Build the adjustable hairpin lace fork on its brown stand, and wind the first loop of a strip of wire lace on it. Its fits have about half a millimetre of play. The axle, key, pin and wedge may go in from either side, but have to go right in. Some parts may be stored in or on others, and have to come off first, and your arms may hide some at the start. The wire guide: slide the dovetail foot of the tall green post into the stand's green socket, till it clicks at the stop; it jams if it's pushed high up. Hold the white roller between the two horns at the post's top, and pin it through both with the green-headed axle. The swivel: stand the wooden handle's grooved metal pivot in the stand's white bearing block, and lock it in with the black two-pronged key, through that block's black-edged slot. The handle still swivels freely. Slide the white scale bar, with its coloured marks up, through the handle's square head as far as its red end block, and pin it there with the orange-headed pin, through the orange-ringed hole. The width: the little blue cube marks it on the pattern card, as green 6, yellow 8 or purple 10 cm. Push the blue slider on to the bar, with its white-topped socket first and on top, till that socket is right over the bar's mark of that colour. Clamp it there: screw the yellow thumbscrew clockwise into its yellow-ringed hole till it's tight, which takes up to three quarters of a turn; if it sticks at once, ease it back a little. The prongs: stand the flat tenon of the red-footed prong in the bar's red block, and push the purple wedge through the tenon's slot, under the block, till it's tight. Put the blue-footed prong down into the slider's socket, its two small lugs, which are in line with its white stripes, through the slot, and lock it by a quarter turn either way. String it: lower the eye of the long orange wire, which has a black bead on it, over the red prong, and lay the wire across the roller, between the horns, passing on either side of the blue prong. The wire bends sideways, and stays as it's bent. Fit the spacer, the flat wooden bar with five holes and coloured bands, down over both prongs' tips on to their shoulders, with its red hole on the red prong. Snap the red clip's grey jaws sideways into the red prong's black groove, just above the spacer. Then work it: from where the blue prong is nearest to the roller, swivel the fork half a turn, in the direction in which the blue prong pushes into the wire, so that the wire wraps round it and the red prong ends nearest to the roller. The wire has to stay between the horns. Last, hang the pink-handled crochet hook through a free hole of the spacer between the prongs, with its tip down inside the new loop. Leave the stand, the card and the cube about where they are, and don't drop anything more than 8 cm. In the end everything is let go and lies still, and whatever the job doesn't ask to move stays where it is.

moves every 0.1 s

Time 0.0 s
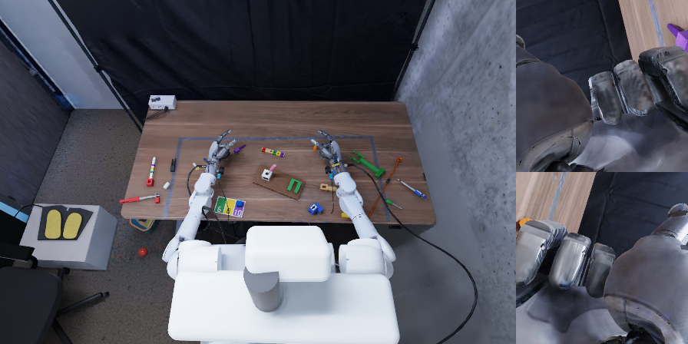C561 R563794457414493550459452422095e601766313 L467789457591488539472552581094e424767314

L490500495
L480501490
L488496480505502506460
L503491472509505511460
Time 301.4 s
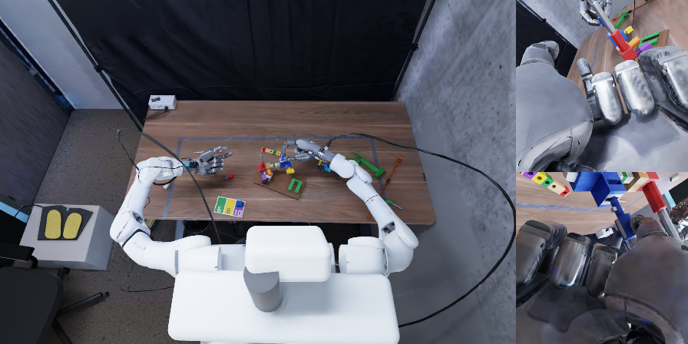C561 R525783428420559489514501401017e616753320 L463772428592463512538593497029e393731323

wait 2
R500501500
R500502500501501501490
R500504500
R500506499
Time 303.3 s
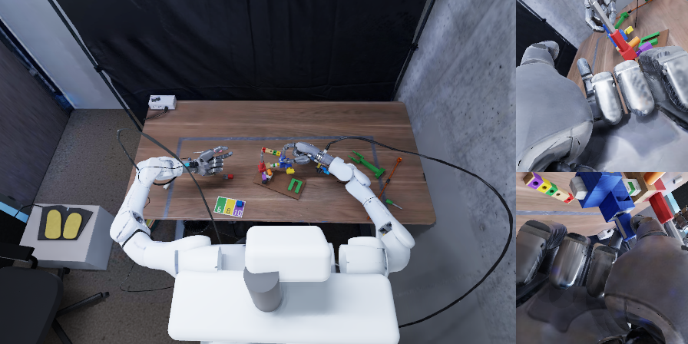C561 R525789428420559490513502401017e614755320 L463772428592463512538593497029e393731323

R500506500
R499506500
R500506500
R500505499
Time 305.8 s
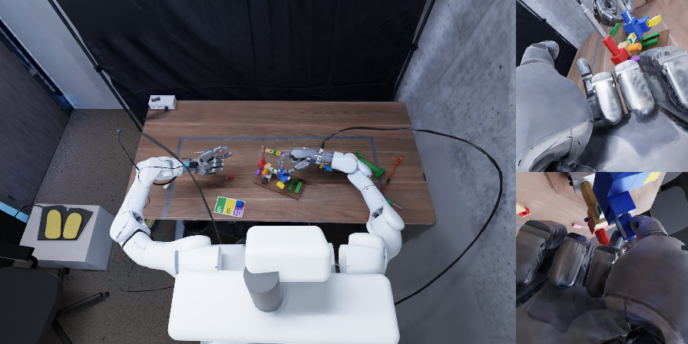C561 R522789414430561463550505414017e607751335 L463772428592463512538593497029e393731323

R496503493500494499490
R495503492500493498490
R497503495500496498490
R497503495500496499490
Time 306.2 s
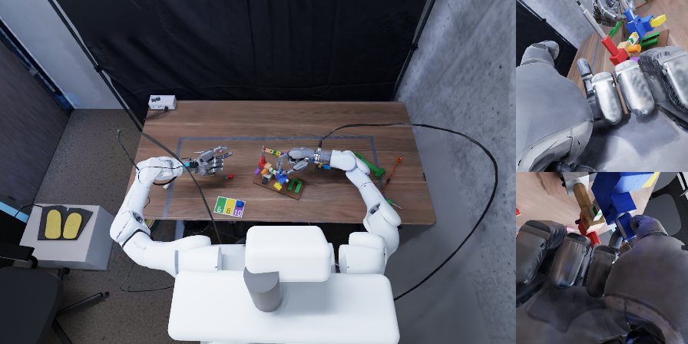C561 R521789412433562459556505417017e605751338 L463772428592463512538593497029e393731323

R496503493500495499490
R496503494500496499490
R498503496
R499503497
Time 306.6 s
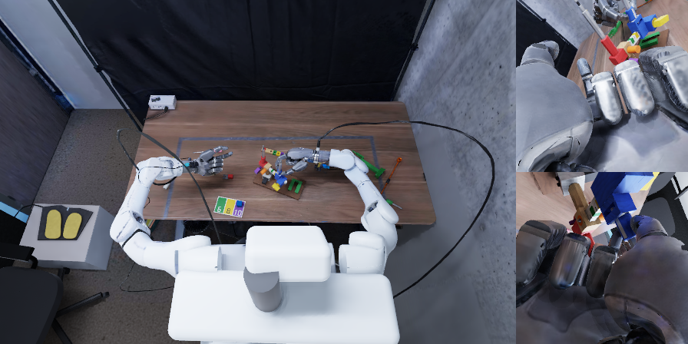C561 R520789411435562457559505419017e603750340 L463772428592463512538593497029e393731323

R500503498
R500503498
R500503498
R500503498
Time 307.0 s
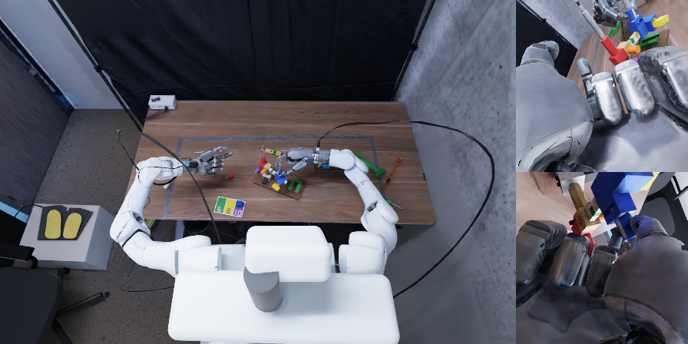C561 R520789411435562456559505419017e603750340 L463772428592463512538593497029e393731323

R500503498
R500503498
R500501498499499499520 L491504499
R500500498499499499520 L481508498
R510498504500500499514 L498504503500503505500
R520493514 L521497508501506510500
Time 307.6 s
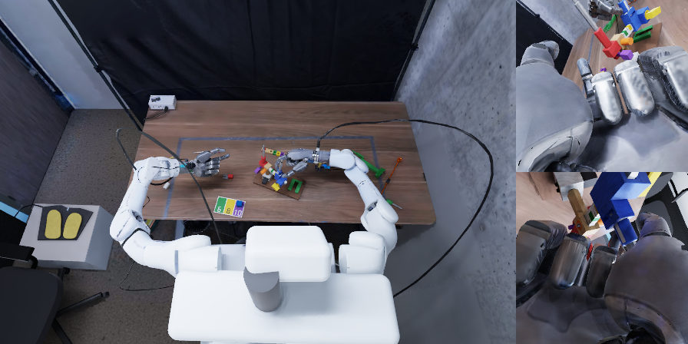C561 R522790411436562455560503420031e604750340 L461775427594468510532594495029e393730325

R516493513 L524489509502505505500
R518493512500505495506 L528489508502505505469
R524492509500508490506 L532498507501507508469
R523491507501507492500 L531494506502507506494
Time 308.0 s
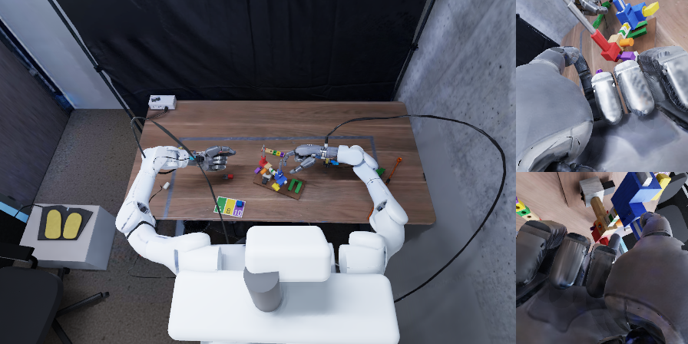C561 R531789415439568459553497415036e610746338 L471774430597478502522597495000e397730332

R521491504501506493500 L533493509502506506500
R526495504500508490500 L535499509502507508500e513491526
R524494505501507492500 L532498507502506505500e511490523
R521494503501506492500 L530498509502506507500
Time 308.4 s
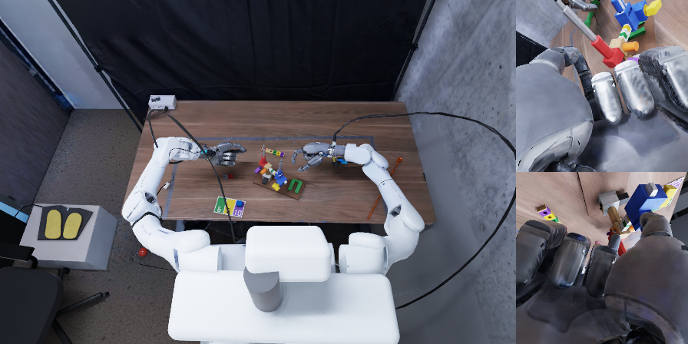C561 R540789417445575464544490411036e620742331 L482774433599487494512599495000e401728340

R526497504500508490500 L533502510502507509500
R523496504500506492500 L532499507502506506500
R522496503501506492500 L533501505502506506500
R527499504500508490500 L534508505501507509500e520487526
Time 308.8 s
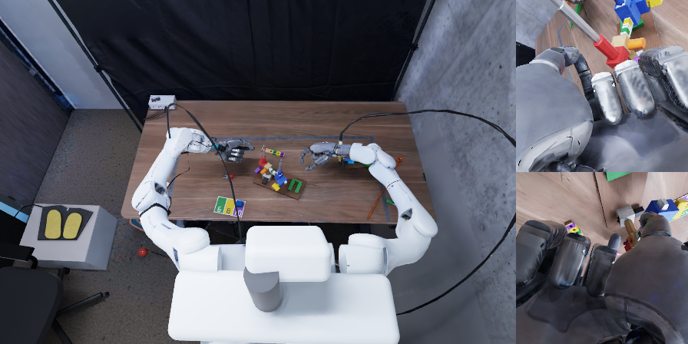C561 R551790418452582469533484407036e627737325 L493777435599499486501600496000e408726348

R523497504500507492500 L531506503501507506500e517485523
R522497504500507491500 L528499500502504503500
R529499505500509488500 L526500497501502503500
R521497504501506492500 L521501493
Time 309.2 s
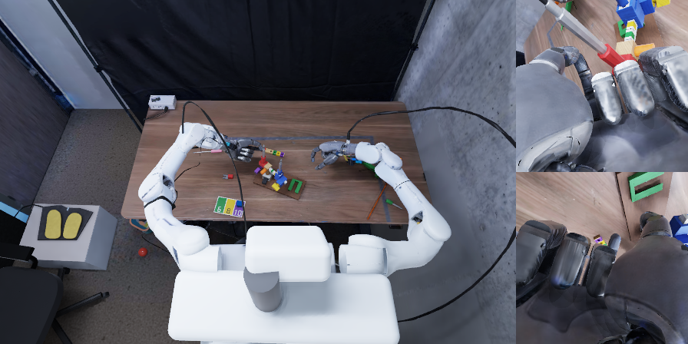C561 R562790420461588473519479404036e632730320 L502778435598505481495600497000e412724354

R520497503501505493500 L511500495
R528501504500508489500 L503501499e496492501
R522499504500506492500 Le496490501
R518498503500506493500
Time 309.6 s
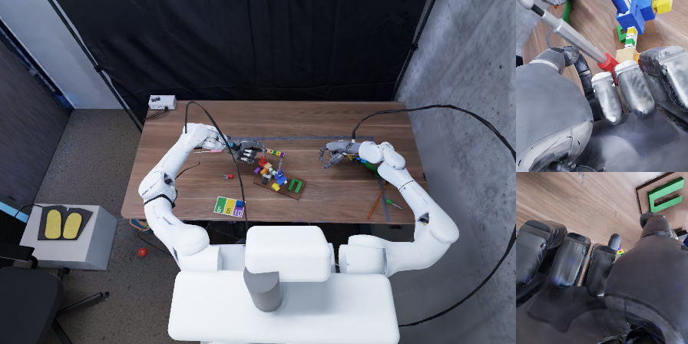C561 R571792421470592476507477403036e634726318 L505779434598504480495600497000e412722355

R527501504500509489500e503498493 L498498501
R521499504501506492500e501503494
R518498504500506493500
R527502505500508489500 Le496492501
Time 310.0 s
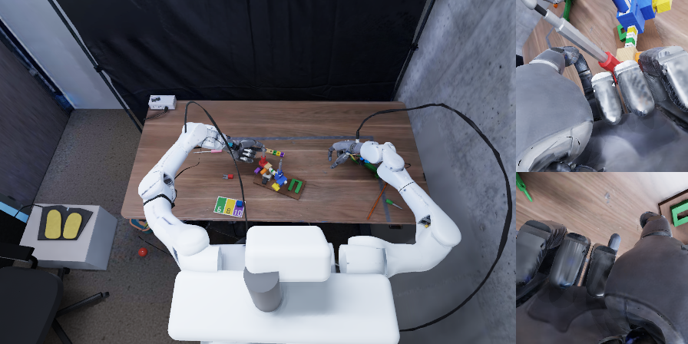C561 R582794423481596477493476403036e635726316 L504778434598504480495600497000e412722355

R519499504500506492500 Le496490501
R518499503500506493500 L498499501
R527502505500508489500e498506500 L499498502
R519500504500506492500e497509500
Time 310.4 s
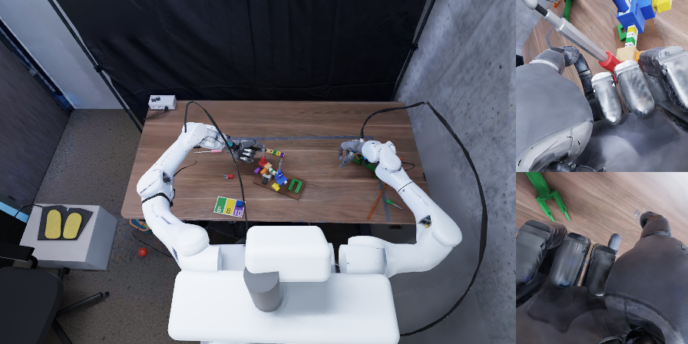C561 R592795424493597478480477405036e635726316 L504778434598505480495600497000e411720355

R515501504500506494500
R527503505500508489500
R518502504500506492500
R515502504500506493500 Le497493500
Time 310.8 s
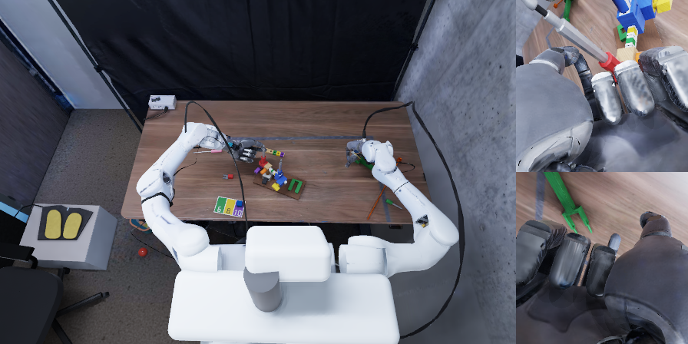C561 R600797425502597478469479407036e634727317 L504778434598505480495600497000e411719355

R525504506500508489500 Le497493500
R517502505500505493500e495509505
R516504504500506493500e494510506
R527506505500509489500
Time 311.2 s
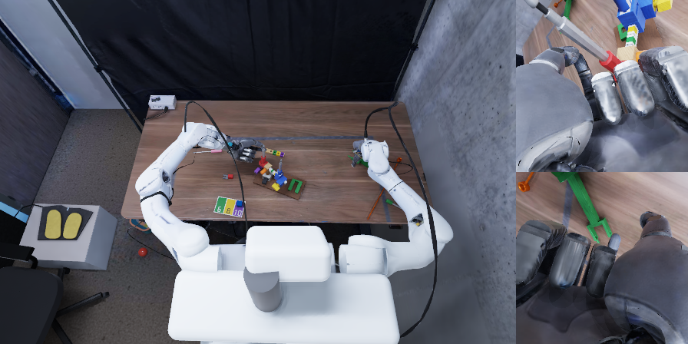C561 R611799427514596477456485412036e632731320 L504778435598505480495600497000e411718355

R518504504499506493500
R517505504499506493500
R528506507500509489500
R518506504500506493500
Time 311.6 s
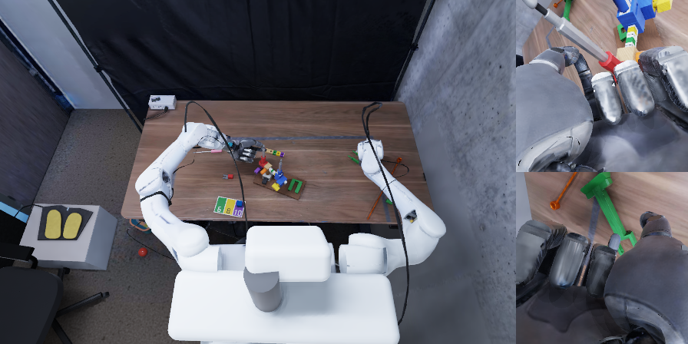C561 R621802428524593474445491417036e629733324 L504778434598505480495600497000e411717356

R517507504499506493500
R526508506499509489500 Le497494500
R517507505499506493500 Le497494500
R514508503500505494500e495498512
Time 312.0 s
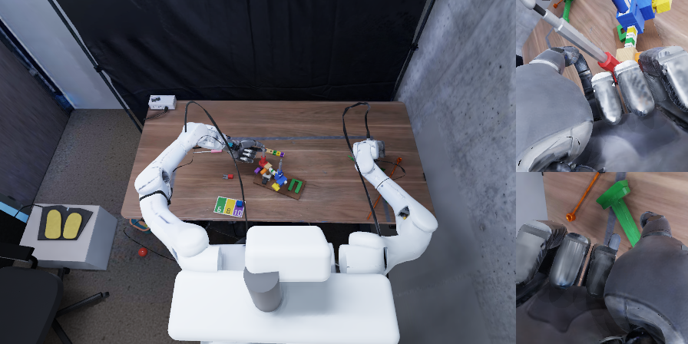C561 R629805429532590470437497423036e626736329 L504778434598505480495600497000e411716356

R519506505500506492500e494499513
R518507504499505492500
R510505504500504495500
R508506503500503497500
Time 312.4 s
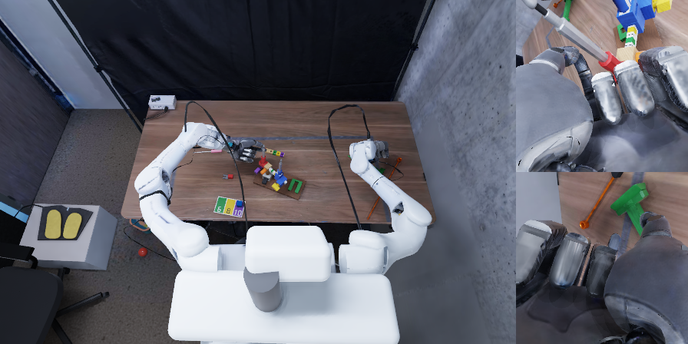C561 R636808430539586467431503427036e623736333 L504778434598505480495600497000e411716356

R506507503500502498500
R505507502500502498500
R504505502500502498500
R503505503e498497507
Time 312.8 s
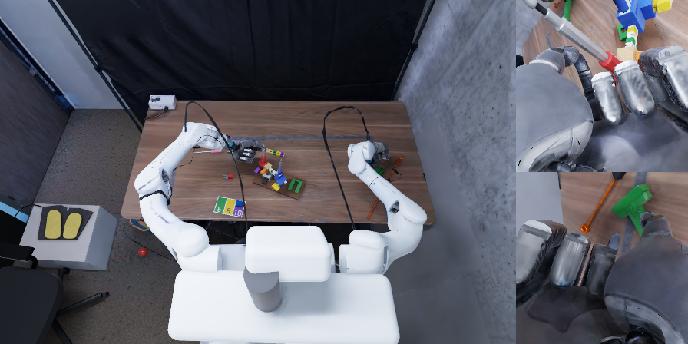C561 R638812431540585465430504429036e620738334 L504778434598505480495600497000e411716356

R503504503501502499500e498496507
R505503503501502497500
R503502503
R500501502
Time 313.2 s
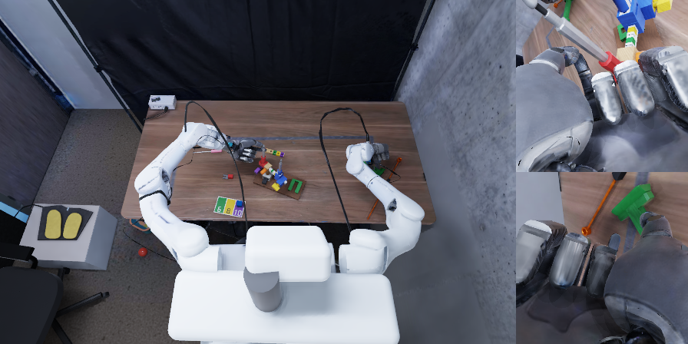C561 R639814431542584465428507431036e619738336 L504778434598505480495600497000e411716356

R500498502
R500498502
R500498502
R499498502
R500498502
R500499502
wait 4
R499512501500499500495 L501500495
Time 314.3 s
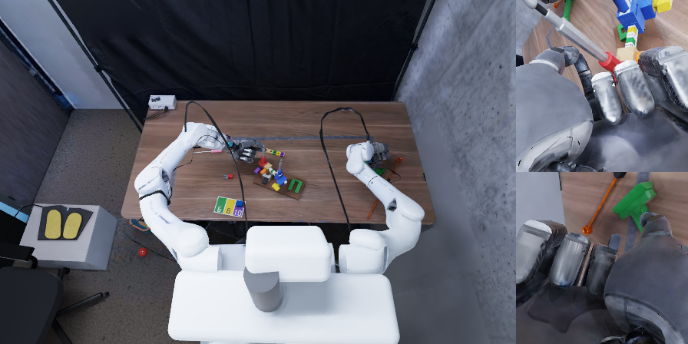C561 R639813431542584465428507431036e619738336 L504778434598505480495600497000e411716356

R499523501500499500494 L501501491
R500521498 L500502493
R501519497 L496503495
R501518499 L494502495
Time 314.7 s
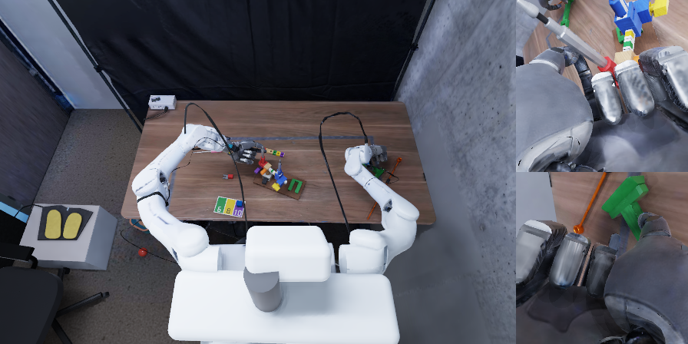C561 R639820433542584466429507430033e616741337 L504778432598505480495600498000e409716354

R500517498 L494502495
R501514497 L494502494
R501512498 L495502493
R500512497 L495502494
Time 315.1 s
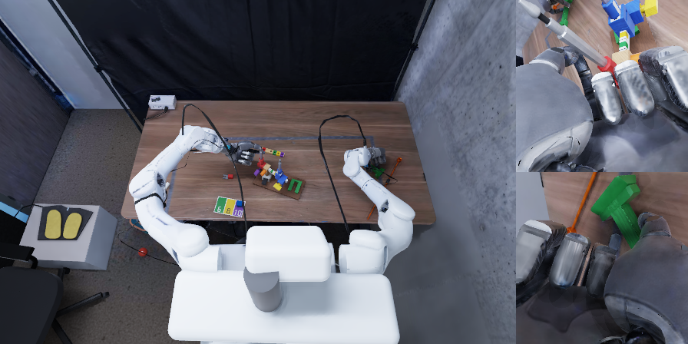C561 R639825433542584466429507430033e614743338 L502778431598505480495600498000e407716353

R500508497 L497502496
R500504497 L496502495
R500502498 L495503493
R500502499 L495503492
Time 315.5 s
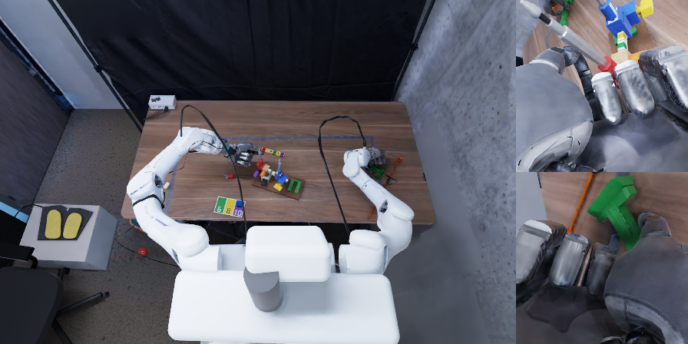C561 R639826433542584466429507430033e614743338 L501777429598504480495600498000e405716351

R500502499 L495503492
R500502498499500500469 L497503494
R499502499499500500469 L498503497
R499501499499500500488 L499503498
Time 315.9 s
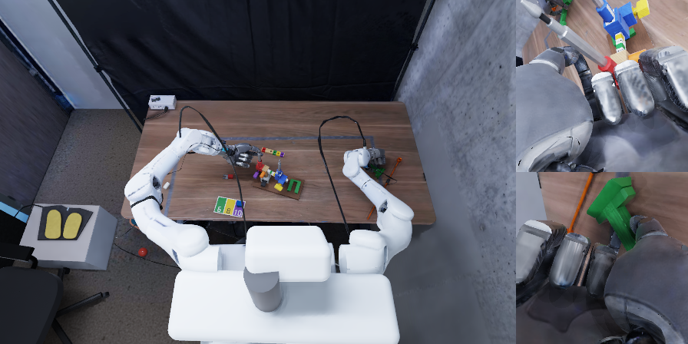C561 R639826432542584465429507430015e613743338 L500777428598504480495600498000e404716350

R500501499499500500488 L499503498
R500501499500500500488 L499503498
L499503498
L499503498
L500503498
L500502498
L500502499e500496502
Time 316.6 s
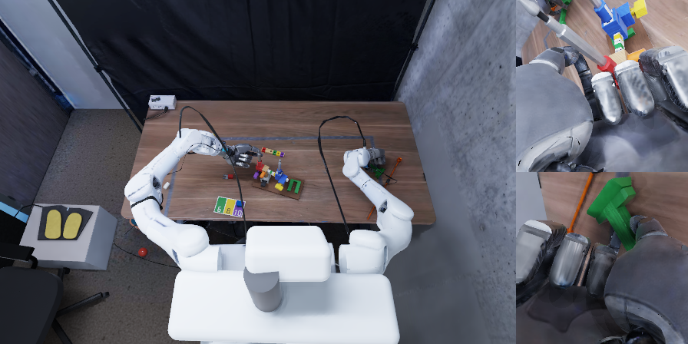C561 R639826432542584465429507430015e613743338 L500778427598504480495600497000e404716350

hold
hold
L500497501
L500497501
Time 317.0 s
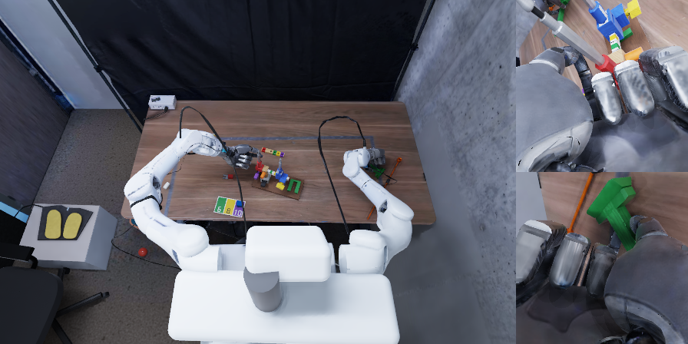C561 R639826432542584466429507430015e613743338 L500779427598505480494600497000e404715350

L500498502
L501498502
hold
hold
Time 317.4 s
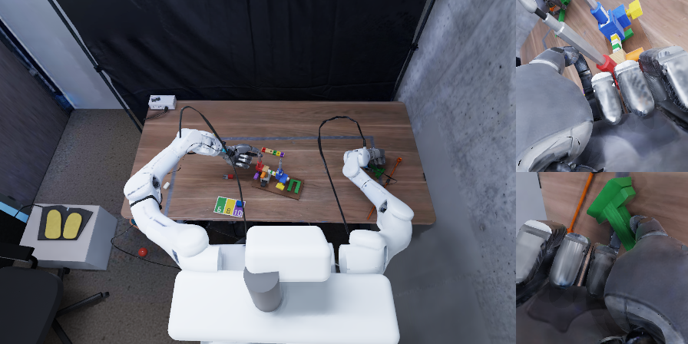C561 R639826432542584466429507430015e613743338 L500778427598505480495600497000e404715350

hold
hold
hold
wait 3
R500486499 L500500502
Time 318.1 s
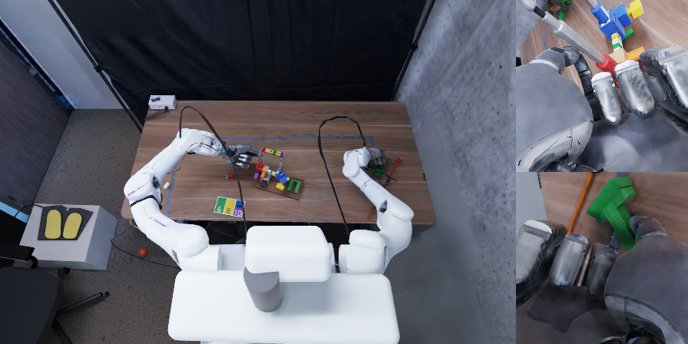C561 R639826432542584465429506430015e615743337 L500778427598505480495600497000e404715350

R501472499 L500500505
R503461498504499503490 L498500513500501500500
R503457497507498506490 L496500519500502500500
R504464494507498506490 L497499519
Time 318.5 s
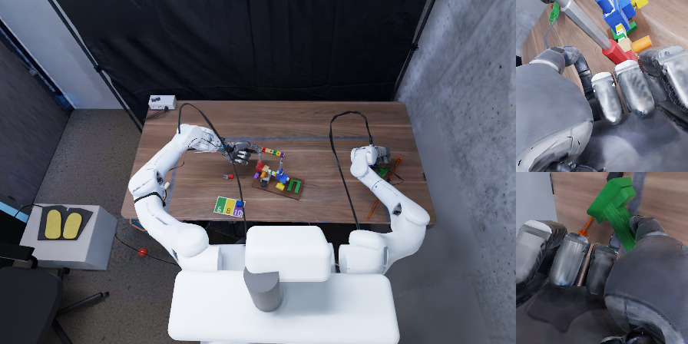C561 R640816428538586467429504430015e622737332 L498779432598504479495600497000e407715353

R490474489508498508490 L504501512504506502500
R479479484509498510490 L509505505507512503500
R480484486508498508490 L510504503506511503500
R478487488508498508490 L511505500506511503500
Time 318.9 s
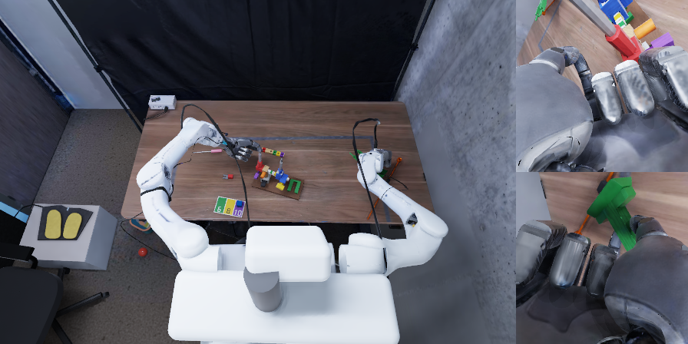C561 R633809421526594477430502429015e631732320 L500781435594511467491599506000e413713359

R473488486509498509490 L511508498507512503500
R476489488508498508490 L510509497506510503500
R475491489508498508490 L509509497506511503500
R473491488509498509490 L508510497507513503500
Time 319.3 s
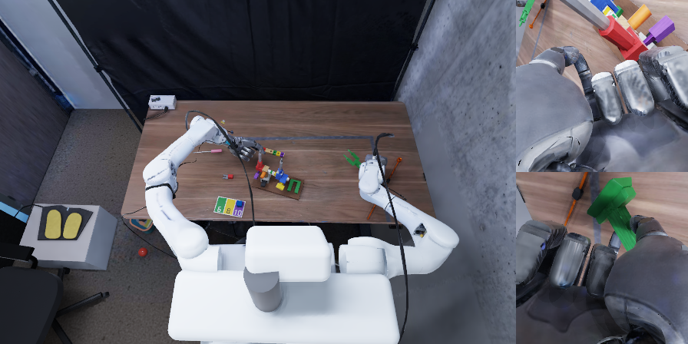C561 R621807415513598487432499427015e635730311 L504785434586518453489598517000e418712362

R476492489508498508490 L508509497506511503500
R475493490508498508490e500510472 L509510496505510503500
R472493490509498509490e497517468 L509511496506512503500
R475495489508499509490 L508510497506511503500
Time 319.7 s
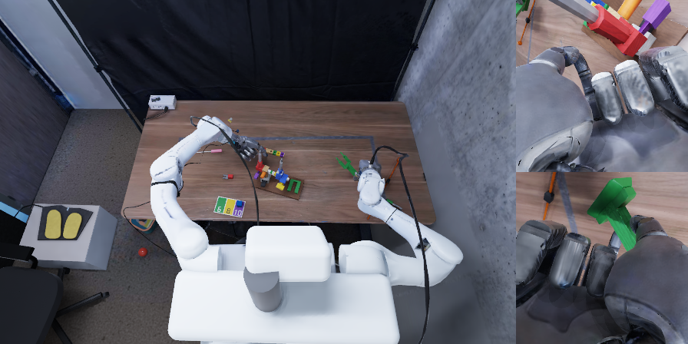C561 R610806410500600497434498425015e635733300 L506789433577526442488595527000e422712364

R476496489508499508490 L508510497506511503500
R472495490509498509490 L507512497507512504500
R474497490507498509490 L507511497506510503500
R476497490507499509490 L508511497506511503500
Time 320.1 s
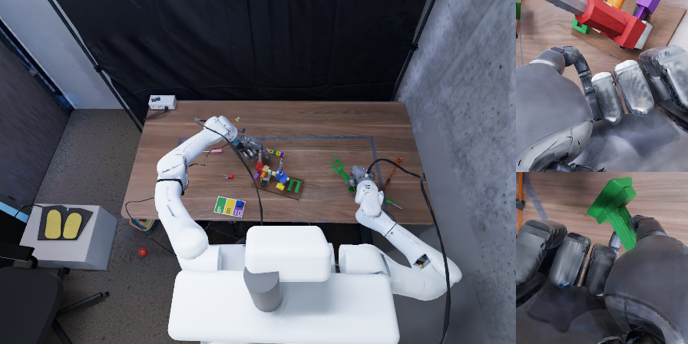C561 R598806405487599507436497423015e632738288 L509793432566535434489592538000e427712366

R472496491509499510490 L507513497507512503500
R474498491507499508490e486518470 L507511497506511503500
R475499491507499508490 L507511496506511503500
R471498492509499510490 L507512497507512504500
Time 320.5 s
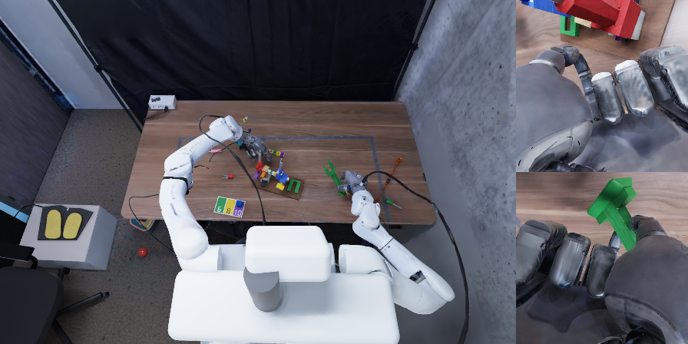C561 R586806401474595516439497421015e627745277 L511798431553545428492587548000e432713368

R474499491507499509490 L506511497505511503500
R475501491507499509490 L507511497505511503500
R472499493509499509490 L506513497507512503500
R475502491507500508490 L507512496506511503500
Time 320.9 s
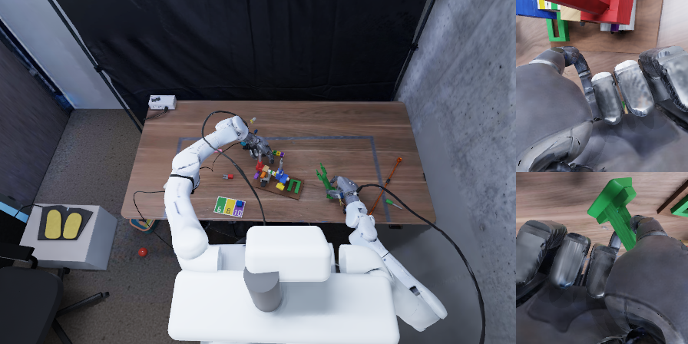C561 R574806397461589525441497420015e620749266 L513802430539553425497582557000e437714369

R474503491506499509490 L506513496506510503500
R470503492508498510490 L506515496507512504500
R475504493507499508490 L505513496506511503500
R474506492506499508490 L506513496505511503500
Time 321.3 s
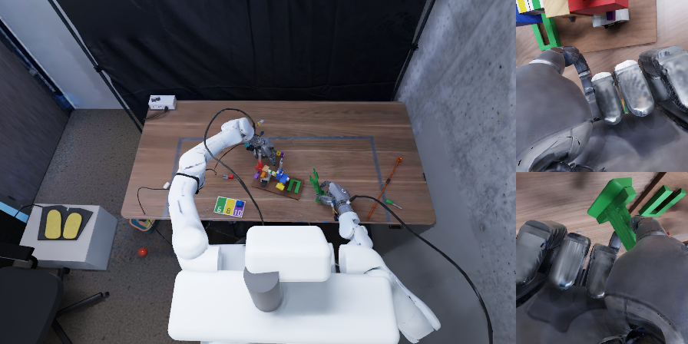C561 R564808394450581531443497418015e615751259 L515806429526561425502577564000e442715370

R469504493508499510490 L504515496506512503500
R473505493506499509490 L505514496505510503500
R473507493506499508490 L505515496506510503500
R470505496508499509490 L504516497507512504500
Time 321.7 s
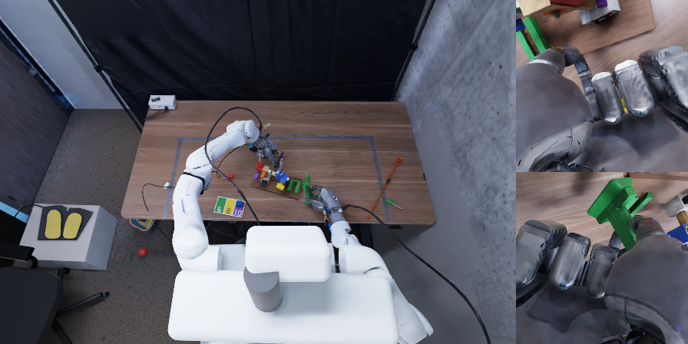C561 R550810390438569538445497417015e609754255 L516812428510569429510571570000e447717370

R472505496507498508490 L504514496505511503500
R474505498506498508490 L503515495503507502500
R476504500506499507490 L502517495502504501500
R478505501506499507490 L500517495502503501500
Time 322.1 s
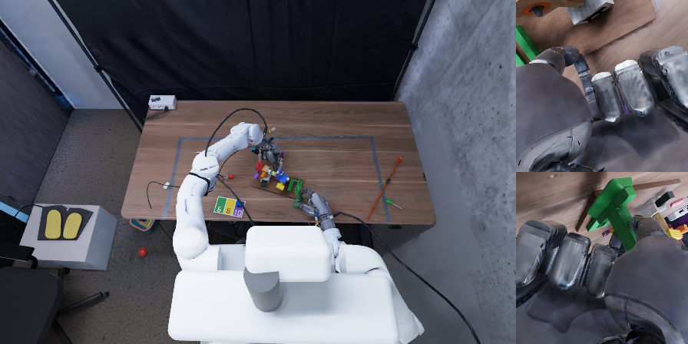C561 R540812388430558542447497415015e605757256 L517817427501573432515567573000e451719370

R482503502505499505490 L500514495501503501500
R490501503503500503490 L500509496
R493499507503500502490 L501505497
R494499511503500501490 L500503498
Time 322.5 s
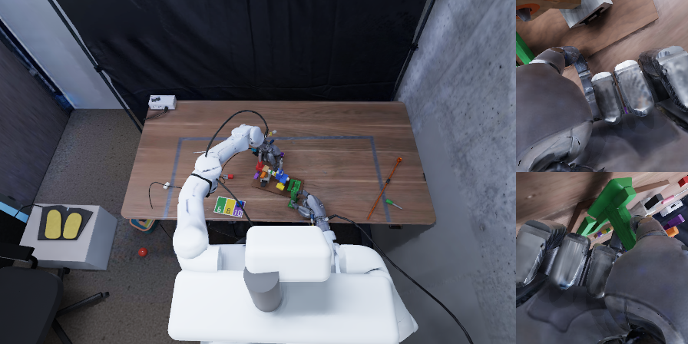C561 R535814388427553543448497415015e602760257 L517820427500574433516567573000e453720369

R495499512 L500502499
R496498511503500501490 L500502499
R496498510 L500502498
R496499510
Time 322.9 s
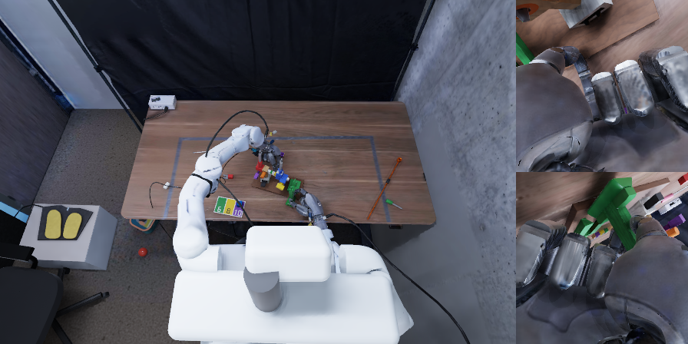C561 R533814390426551544448498414015e600762260 L517820426499574432516567573000e453720369

R496498510502500501490
R498498508
R500498506
R501497505
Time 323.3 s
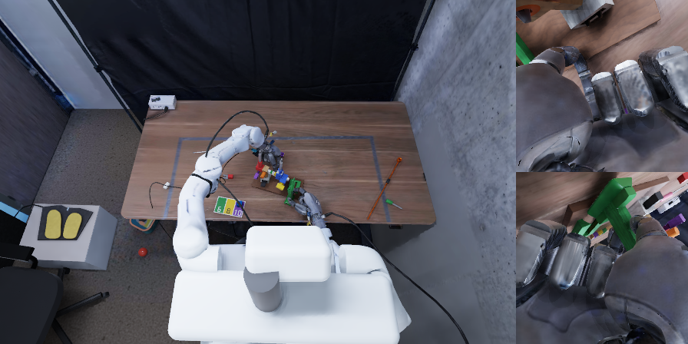C561 R532815392425550544449498414015e600763261 L517820426499574432516567573000e453720369

R501497504
R501497504
R501497504
R501497503
R501498502
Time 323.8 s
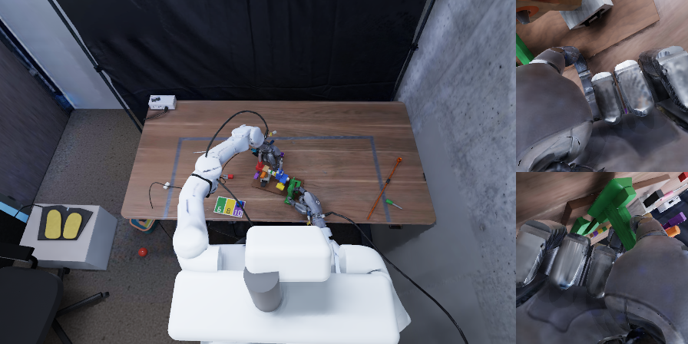C561 R532814393425550544448499414015e600763262 L517820426499574432516567573000e453721369

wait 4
R501500501 L500503500
R503501502500499500490 L500506500
R503502502 L501505500
R503504501 L503504499
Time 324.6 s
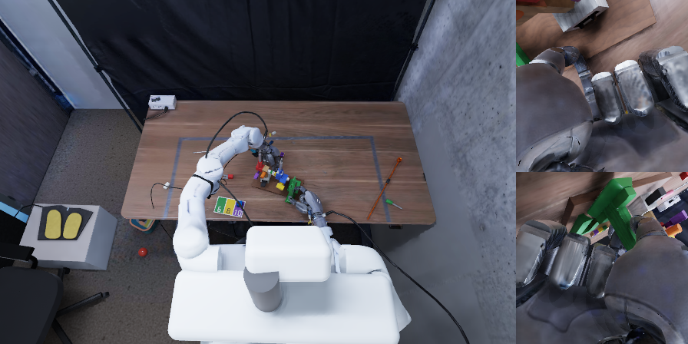C561 R533814393425550544449499414015e600764262 L516822427500574432515567573000e454722368

R501504500 L503504499
R500503500 L503503498
L503501498
L502499499
